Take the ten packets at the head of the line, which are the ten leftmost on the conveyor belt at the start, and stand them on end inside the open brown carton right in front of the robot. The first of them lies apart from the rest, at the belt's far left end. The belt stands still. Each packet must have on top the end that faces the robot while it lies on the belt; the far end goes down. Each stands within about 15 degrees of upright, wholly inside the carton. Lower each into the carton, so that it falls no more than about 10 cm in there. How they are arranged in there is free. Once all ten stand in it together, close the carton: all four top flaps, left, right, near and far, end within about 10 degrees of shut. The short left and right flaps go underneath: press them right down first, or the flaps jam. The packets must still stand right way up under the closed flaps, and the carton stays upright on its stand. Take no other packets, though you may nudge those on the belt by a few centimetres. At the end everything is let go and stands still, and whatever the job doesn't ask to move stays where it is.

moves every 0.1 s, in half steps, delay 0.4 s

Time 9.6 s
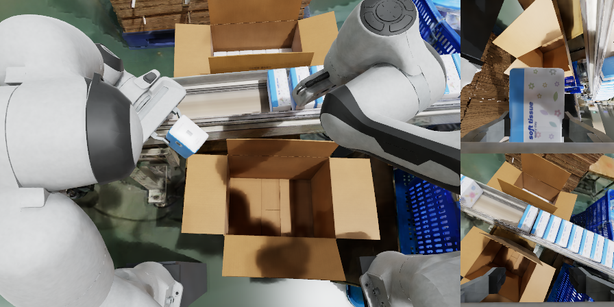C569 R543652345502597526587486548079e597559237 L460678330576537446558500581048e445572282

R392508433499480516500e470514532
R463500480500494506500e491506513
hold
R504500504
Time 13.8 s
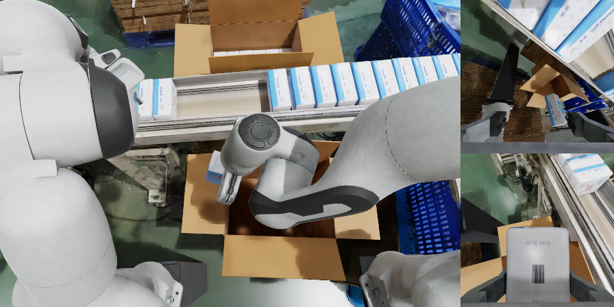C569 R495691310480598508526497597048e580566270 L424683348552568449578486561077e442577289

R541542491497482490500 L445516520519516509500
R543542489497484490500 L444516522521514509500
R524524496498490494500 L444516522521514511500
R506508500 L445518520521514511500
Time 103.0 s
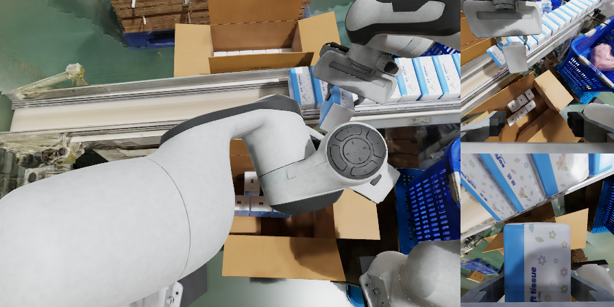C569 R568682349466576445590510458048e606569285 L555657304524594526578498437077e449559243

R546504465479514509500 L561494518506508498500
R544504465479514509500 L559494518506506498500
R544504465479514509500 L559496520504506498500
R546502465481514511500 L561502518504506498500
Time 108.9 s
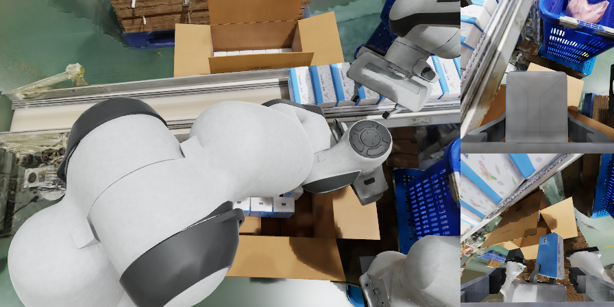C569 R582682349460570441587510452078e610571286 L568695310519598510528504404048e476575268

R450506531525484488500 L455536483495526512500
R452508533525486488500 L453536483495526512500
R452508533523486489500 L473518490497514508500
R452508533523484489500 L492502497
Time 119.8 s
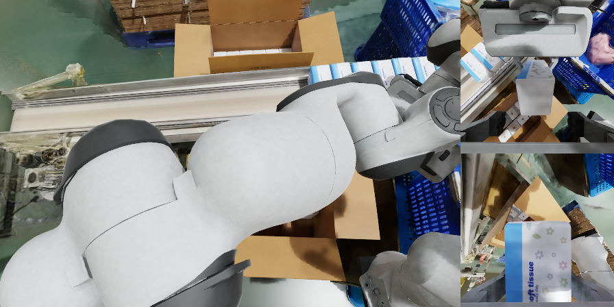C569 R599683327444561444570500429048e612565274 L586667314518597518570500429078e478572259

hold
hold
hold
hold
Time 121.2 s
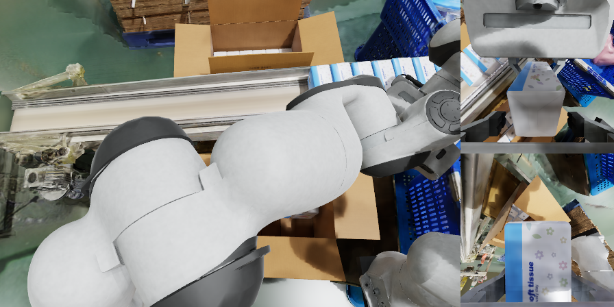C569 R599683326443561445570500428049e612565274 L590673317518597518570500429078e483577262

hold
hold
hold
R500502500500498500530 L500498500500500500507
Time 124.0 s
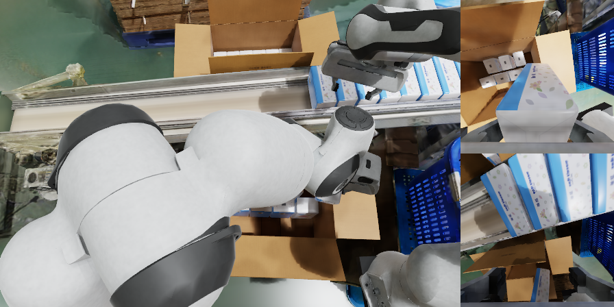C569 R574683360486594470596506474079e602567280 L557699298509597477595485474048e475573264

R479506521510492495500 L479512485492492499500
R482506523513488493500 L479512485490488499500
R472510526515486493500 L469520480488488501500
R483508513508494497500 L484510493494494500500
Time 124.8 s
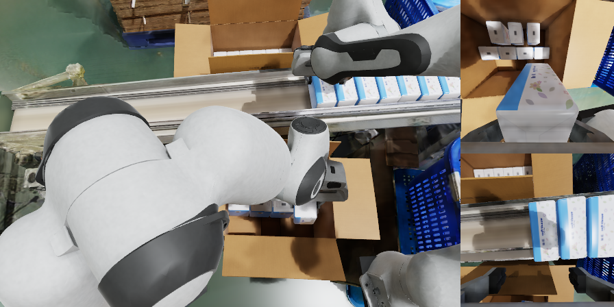C569 R560687372501600491600499497079e597570285 L543707289512591461599485495048e472572266

R493504512506496496500
R491504511506496496500
R489504511506496496500
R493502510504496496500
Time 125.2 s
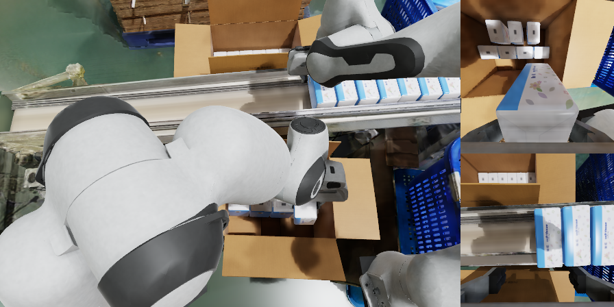C569 R558688375503600495600497500079e596571287 L543707289512591460599485496049e472572266

R498502506
hold
hold
hold
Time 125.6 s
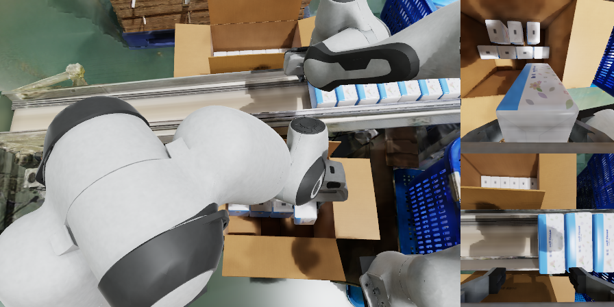C569 R556689377506600500600494504079e595572288 L543707289513591460599485496049e472572267

hold
R502510504 L500524498
R503520510 L500550496
R503528512 L500566496
R503528514 L504562496
R501524512 L509552493
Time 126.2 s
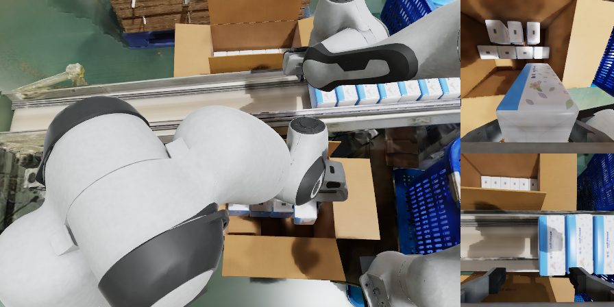C569 R556689377506600500600494504079e595572289 L543708289513591460599485496049e473573267

R501524512500498500500 L511554489
R503524512 L511558487
R503526512 L511558487
R503526514 L511556487
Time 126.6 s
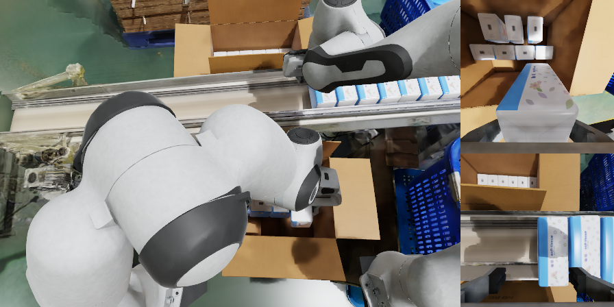C569 R557694379506600499600494504079e595575292 L543720288512591460599485496049e479580273

R501526512 L511556487
R501528508 L511556489
R502532504 L509556491
R490522501 L506556494
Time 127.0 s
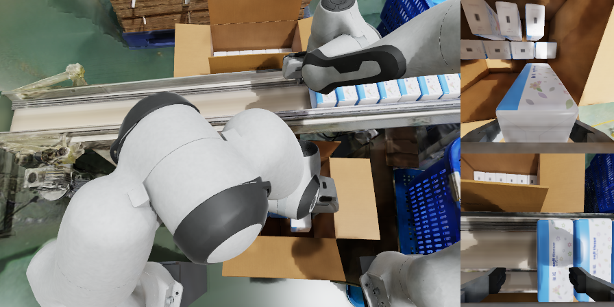C569 R557699381506600499600494505079e595578296 L545732285512591460599485496049e485588278

R480510501 L504558498
R466506498 L504558500
R462508495 L504558500
R476498496 L504556500
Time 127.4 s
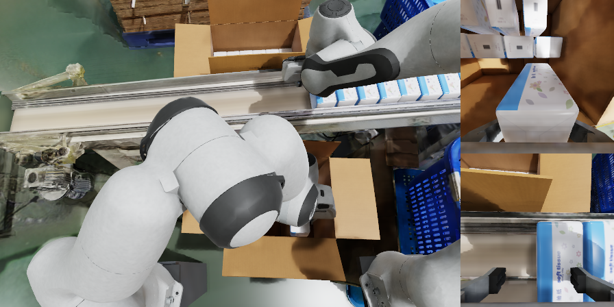C569 R557705383507600499600493505079e594581300 L546746283512591460599485496049e491599283

R490488497 L504558502
R516482503 L504558502e518554507
R534482506 L502558502e518554505
R536494504 L504558500
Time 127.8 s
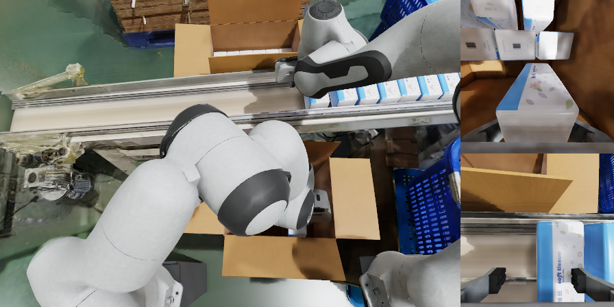C569 R552705383507600500600493505079e593582300 L546757283512591460599485496049e494608286

R524504502 L506558498
R506522500 L504560498
R502538500 L502558498
R502542502 L504546498
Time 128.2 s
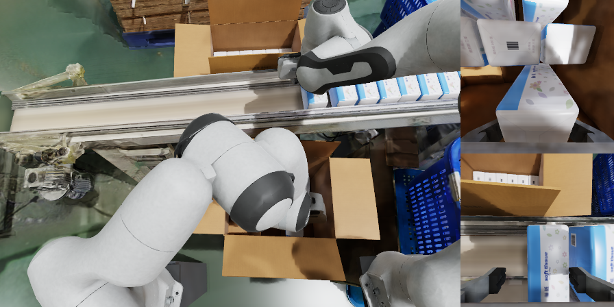C569 R556702384507600499600493505079e594581299 L546769283512591460599485496049e497620288

R500530502 L504534500
R500508502502498500467 L504514502
R500502502502498500467 L504502500
R500500500502500502482 L504496500500500500520
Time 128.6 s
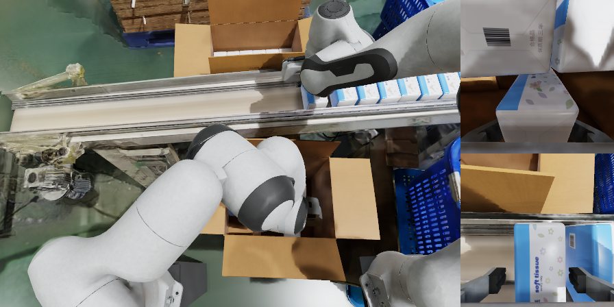C569 R558709384506600499600494505079e595583301 L546783282512591460599485496049e499631289

R502502500 L502496500500500500520
L500496500500500500512
hold
R500490500 L498468506
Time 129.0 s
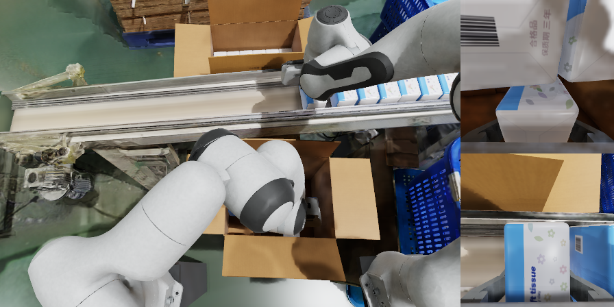C569 R558710384506600500600494506047e594585303 L546785283513591461599485496052e499635289

R498478500 L495440512
R498468498 L493420516
R498476496 L493446508
R498480496 L490454505
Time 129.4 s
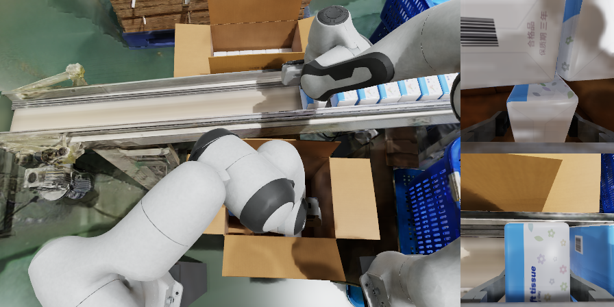C569 R558710384506600500600494505047e595584303 L546784283513591461599485496066e499633289

R498478498 L488448505
R498468500 L487424509
R500474498 L490444505
R500480498 L490454501
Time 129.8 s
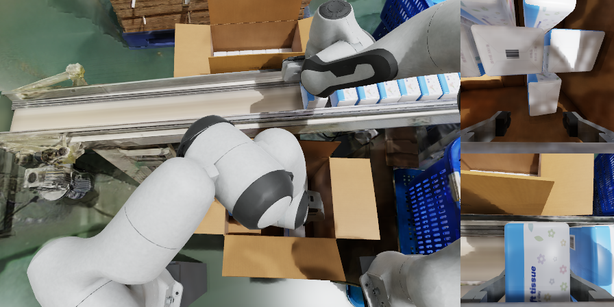C569 R557706384506600500600494505047e595582300 L545771285513591461599485496066e497621289

R500478498 L490450503
R498468498 L489424507
R498474496 L490442503
R498480496 L490454493502504500512
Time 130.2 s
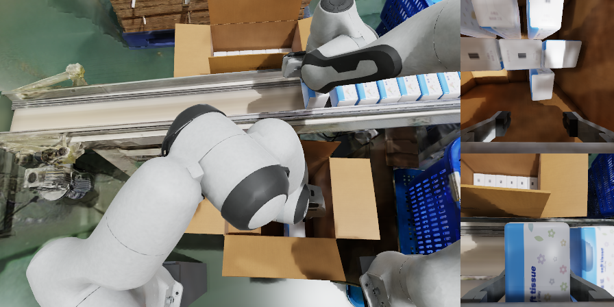C569 R557701384506600500600494505047e595580298 L543759287512591461599485496066e493609287

R500478498 L495450488506508500512
R500468498 L497426486510510499507
R498474498 L495444490508506499500
R500480494 L493456487508508499500
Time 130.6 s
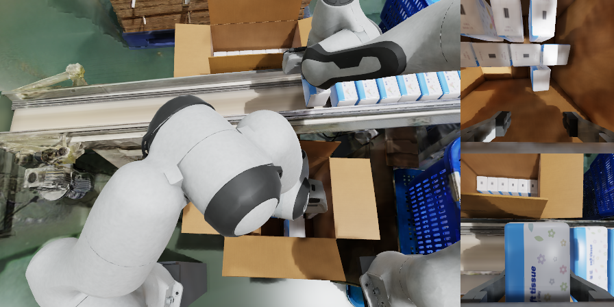C569 R557697384506600500600494505047e595578296 L541747288512591461599484495071e489597283

R505480492496502500500 L499452486510512499500
R507470490 L503426478514514499500
R502476494 L501446482510508499500
R503482490498502502500 L504456494508506499500
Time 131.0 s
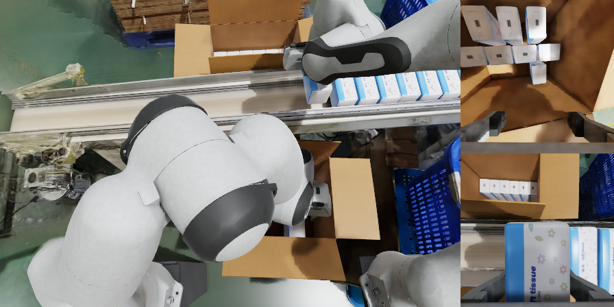C569 R557692384506600500600494505047e596576294 L540736286511593465598484489078e486588277

R509484485494504504500 L512452505510510499500
R511472485494506504500 L520426501512514499500
R507478490 L510446495508508501500
R505484488498502502500 L513462509508508501500
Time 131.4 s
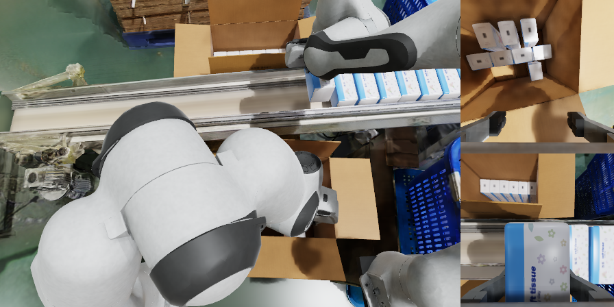C569 R558688383506600499600494504047e596574291 L541724282510595472597484480078e482579268

R509484485496504502500 L525460522510512499500
R513474483494504504500 L541438523512512497500
R507480486 L523454512508508499500
R512480477490508505500 L517470515508508501500
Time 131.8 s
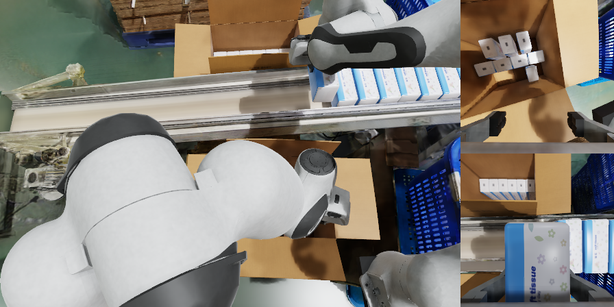C569 R559685381504600495600496501047e597572288 L544713283510597478595484472078e477572260

R522476463484516507500 L525468522510510501500
R535470454479520509500 L538452527512510499500
R533478454481518509500 L534450524510510499500
R531496452481516511500 L530456524510510499500
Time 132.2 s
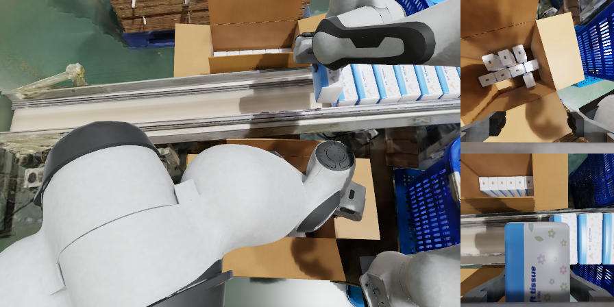C569 R561681378502600491600498498047e598570285 L550703287510598484592485463078e474570257

R531500452481518511500 L532456524510510499500
R533500452481518509500 L533452522510510499500
R533502452481518509500 L533454522510510499500
R531506452481518509500 L532456524510510499500
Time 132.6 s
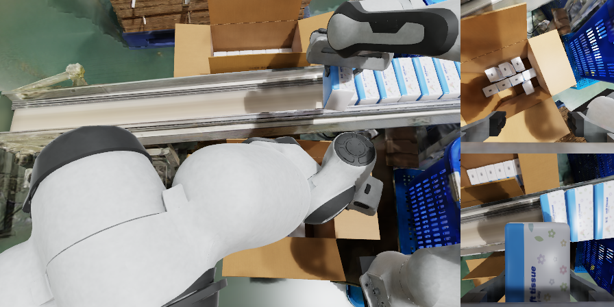C569 R568677369494597478599503485047e600567281 L557694292511599491589487455078e473568255

R535504452481518511500 L534454524512512499500
R533504454481518509500 L532454524512512501500
R531502454481518509500 L532454524510510501500
R531504454481516509500 L532454524510510499500
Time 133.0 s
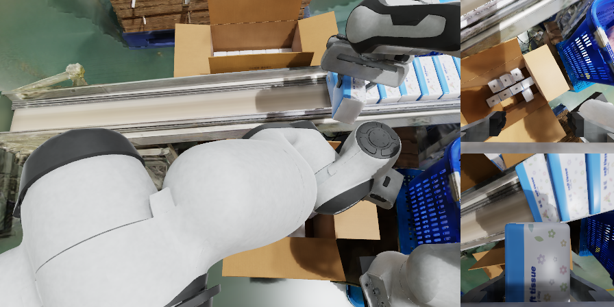C569 R575679359484593466595506471047e602566278 L564685297512599498585489448078e472568254

R531504454481518511500 L534454526510510499500
R533504454481518511500 L532456524510510499500
R533504454481518509500 L534454524510512499500
R533502454481518509500 L536456524512512499500
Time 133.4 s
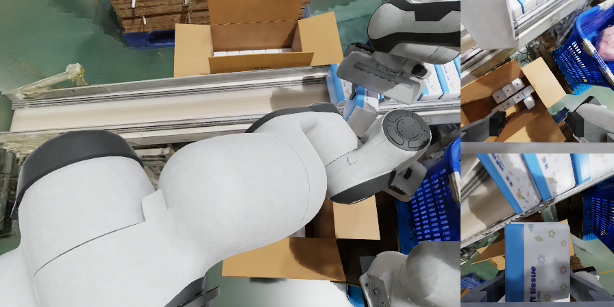C569 R583680348471585455589507456047e605565276 L572674303514599506579493440078e471567254

R531502454481518509500 L536458524510510499500
R520500473490510505500 L521478515506506500500
R516500475490508505500 L521494517504506500500
R514500475488510505500 L523504520506506500500
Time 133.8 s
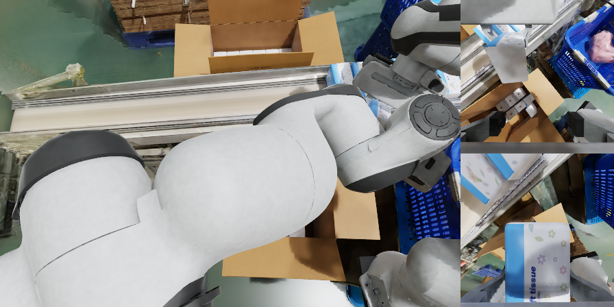C569 R589682340461577449583506444047e607565275 L578665307516598512575496434078e472568254

R522502469487512507500 L531500522506506498500
R519504479492510505500 L517510511
R509500483492506503500 L510516505
R507500486494506502500 L506520504
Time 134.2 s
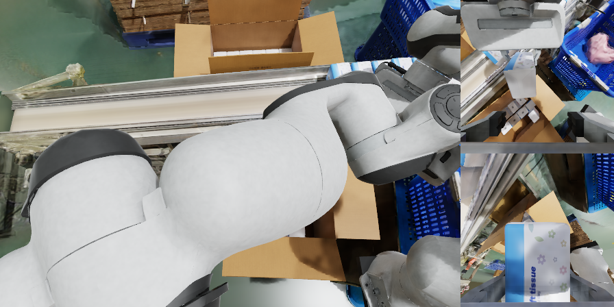C569 R594682333452568445577503436047e609565274 L583661311517597517571499430078e474569255

R509500489496506502500 L506516504
R507500488496504504500 L504514504
R507498488494504504500 L504514502
R507498490494504504500 L506516504
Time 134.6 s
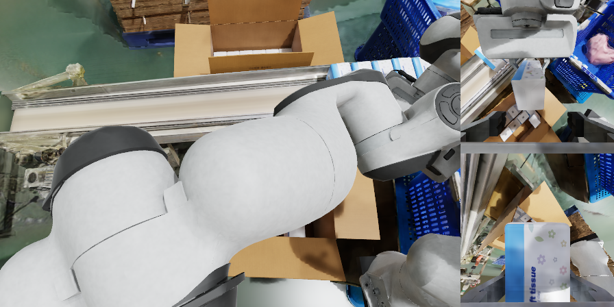C569 R597683329447565445573501432048e611565274 L586663313517597517570500429078e477571256

R507500492 L506510502
L504504502
hold
hold
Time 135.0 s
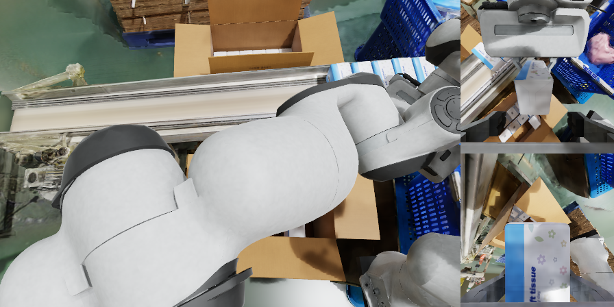C569 R599683327444561444570500429048e612565274 L586667314518597517570500429078e478572257

hold
L508512507
L513524513
L519534517
L519532517
L517528517
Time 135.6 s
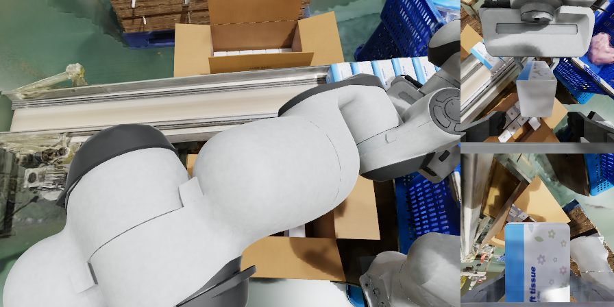C569 R599684326444561444570500429048e612565274 L587667314518597518570500429078e480574258

L517528517
L511518511500500500467
L506506504500500500467
L500496500500500500481
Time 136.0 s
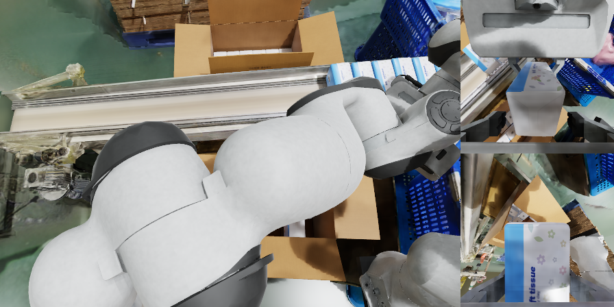C569 R599683326444561444570500429048e612565274 L590673317517597518570500429078e484577260

hold
hold
L500498498
R500502502500502500531
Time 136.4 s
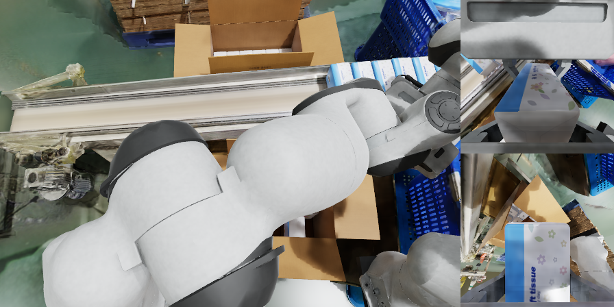C569 R599683326444561444570500429048e612565274 L591677319517597518570501429047e486580262

R500502502500502500531
R502502502500500500521
R502500500 L498504500
R517484513
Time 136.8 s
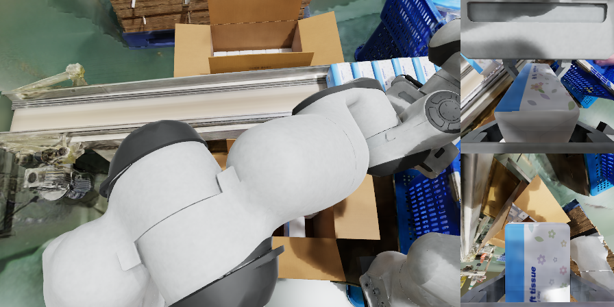C569 R599683326443561444570500429053e612565274 L591677319517597518570501429048e486579262

R530470528
R527464542502498498500 L478512493496494504500
R513472547504494496500 L455522483491488507500
R485490547513484493500 L439524476487484509500
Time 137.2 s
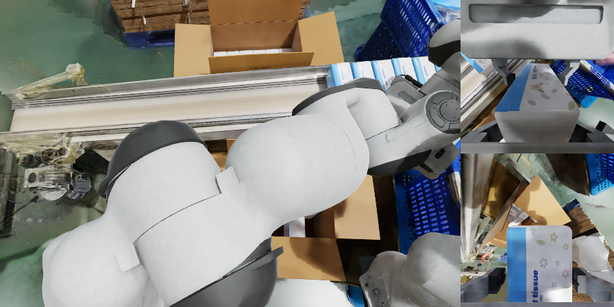C569 R599683327443561445570500429079e612565274 L591676318517597518570501429048e486579262

R473500548521478489500 L443516478487484507500
R465508546525476488500 L445518478487484507500
R467508544525478488500 L445522478489484509500
R469506544525478488500 L443522476489484509500
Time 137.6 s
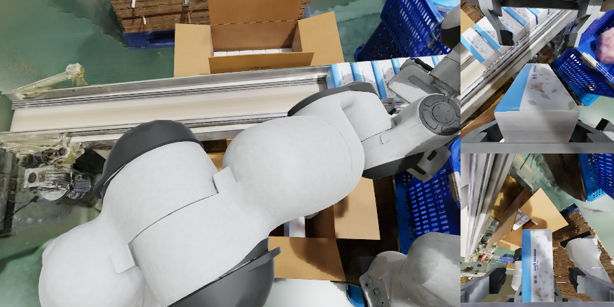C569 R603677336447565445574502432078e612565275 L584680316512598514575500434048e484578261

R469506544525478488500 L443520476489484509500
R467508542523476488500 L443520476487484507500
R469508544525476488500 L443522478487484507500
R469510546525478488500 L445520478487484507500
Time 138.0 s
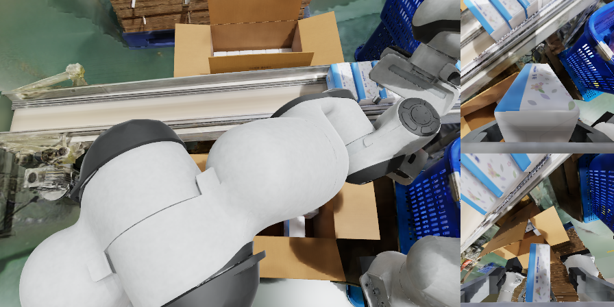C569 R596679345461577450583506445078e609565276 L574684312505600507582500443048e481575260

R467512546525478488500 L445520476487484509500
R467514544523478488500 L445520476487484509500
R467514546523478488500 L445520476489484509500
R469514546525478488500 L445520478489486507500
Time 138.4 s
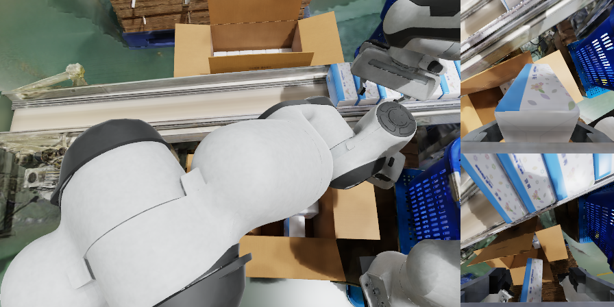C569 R589680356478590462593507464078e605566277 L561690307498600498589501455048e477572259

R469516546525478488500 L445520476487486507500
R469516544525478488500 L443520478487484507500
R469518546525478488500 L443520478487484509500
R467516548525478488500 L445518476487484509500
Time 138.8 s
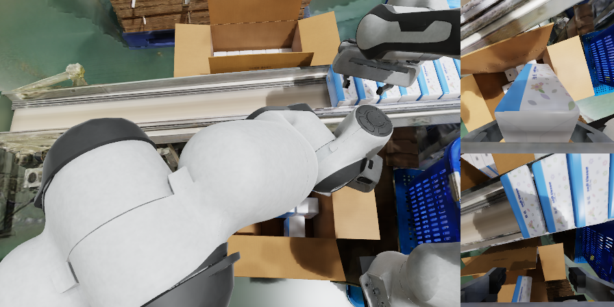C569 R582683364490596474598505479078e603566279 L551694303493599490593503464048e475571259

R467518546525478488500 L447518476487484509500
R482510527515488493500 L447520476489484507500
R497504508 L445520476489484507507
R508496501 L449518479489484507500
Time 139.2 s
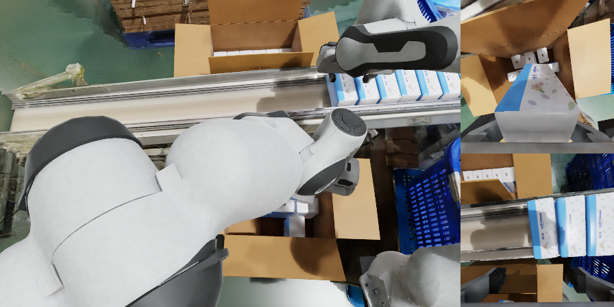C569 R575686373501600491600499497078e601568283 L540699299488597481596507474048e472569259

R502496500 L459514483490488505500
L469510486492490505500
L483506491496496502500
L484504493496496502500
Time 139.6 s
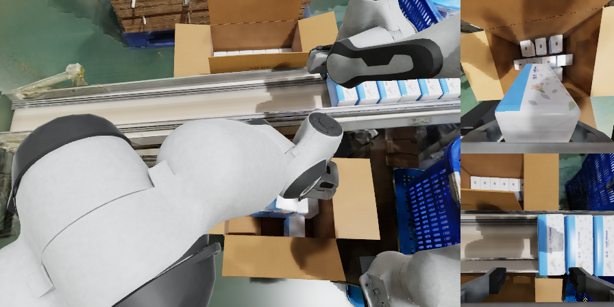C569 R572688378506600500600494504078e600570285 L527704293485594470598512487048e470568259

L484504493496494502500
L480506493496494504500
L484504495
L488502493498496502500
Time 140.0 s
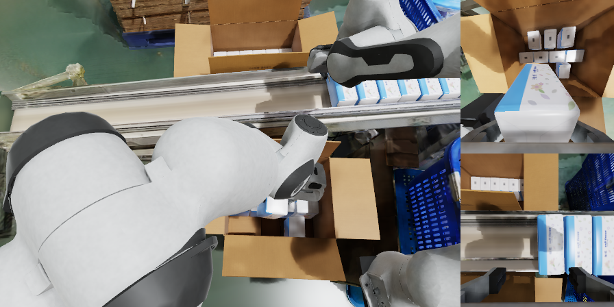C569 R572688378506600500600494504078e600570285 L523705292484593466599514491048e470568260

L486504493496496502500
L486504493496496502500
L488502495
L496500498
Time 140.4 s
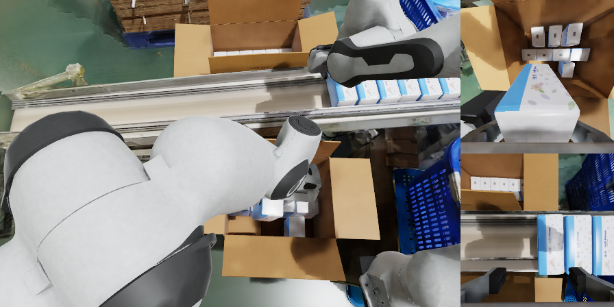C569 R572688378506600500600494504078e600570285 L520707290483592464599515494048e469568260

hold
hold
hold
R502510504 L498524498
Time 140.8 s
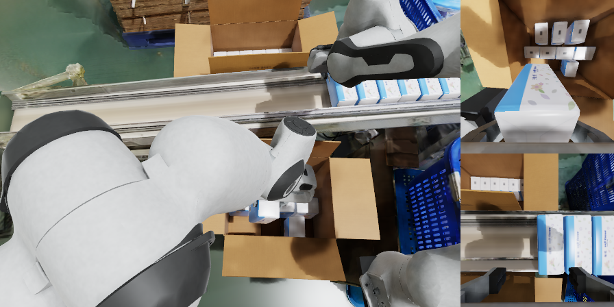C569 R572688378506600500600494504078e600570285 L517707289483591462599516496048e469568260

R501522510 L498550498
R501530514 L498570496
R501530518500498500500 L500566496
R501526516 L500556494
R501526516 L495556492
R501530514502498498500 L493560487
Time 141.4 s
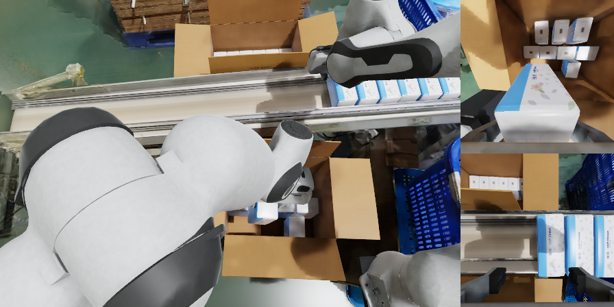C569 R573690378505600499600495504078e600571287 L517714289483591462599517496048e472571263

R501528514 L493560487
R499526516 L495558490
R499526516 L493558489
R501534512 L495560490
